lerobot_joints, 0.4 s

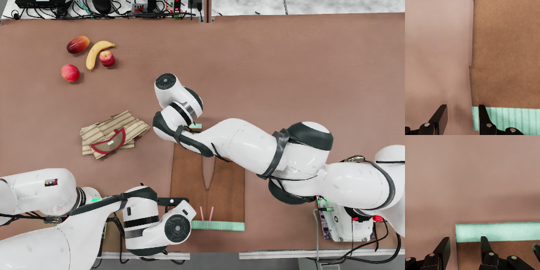R joints -91 -65 136 -67 44 117 49, 339 149 30, 0 -1 -100, -6 -100 1, 40. L joints 10 -21 -120 -150 -32 141 -80, -80 183 21, 5 24 -97, 1 -97 -24, 39. Camera -94 19 1036, 36 2 -93, 0 -100 -2
{"right_j1.pos": -90.7, "right_j2.pos": -64.8, "right_j3.pos": 136.4, "right_j4.pos": -67.2, "right_j5.pos": 43.8, "right_j6.pos": 116.7, "right_j7.pos": 48.6, "right_grip.pos": 45, "left_j1.pos": 9.7, "left_j2.pos": -21.4, "left_j3.pos": -119.6, "left_j4.pos": -149.7, "left_j5.pos": -32.4, "left_j6.pos": 140.7, "left_j7.pos": -80.1, "left_grip.pos": 44}

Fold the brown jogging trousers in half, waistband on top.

{"right_j1.pos": -92.3, "right_j2.pos": -66.5, "right_j3.pos": 137.0, "right_j4.pos": -63.9, "right_j5.pos": 44.1, "right_j6.pos": 116.1, "right_j7.pos": 48.2, "right_grip.pos": 45, "left_j1.pos": 10.7, "left_j2.pos": -22.6, "left_j3.pos": -119.9, "left_j4.pos": -147.9, "left_j5.pos": -32.7, "left_j6.pos": 140.1, "left_j7.pos": -79.3, "left_grip.pos": 44}
